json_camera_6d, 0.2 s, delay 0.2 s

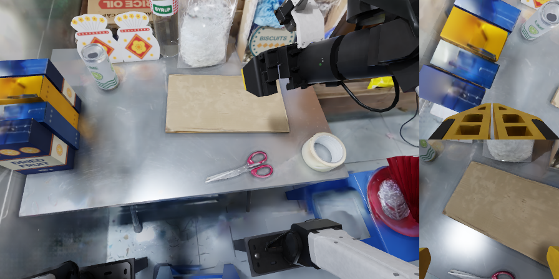R 111 -126 400, -48 -15 87, 85 -34 41, 94. L -327 -82 312, -22 -2 97, 84 -51 18, 0. Camera 552, 8 -42 -90
{"right": {"position": [0.111, -0.126, 0.400], "rotation": [-0.235, -0.928, -0.287, 0.846, -0.341, 0.410], "gripper": 0.094}, "left": {"position": [-0.327, -0.082, 0.312], "rotation": [-0.496, -0.858, -0.132, 0.839, -0.513, 0.183], "gripper": 0.000}}

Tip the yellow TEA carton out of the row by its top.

{"right": {"position": [-0.002, -0.117, 0.423], "rotation": [-0.276, -0.792, -0.544, 0.526, -0.598, 0.605], "gripper": 0.094}, "left": {"position": [-0.338, -0.102, 0.345], "rotation": [-0.809, -0.534, -0.245, 0.496, -0.844, 0.204], "gripper": 0.000}}
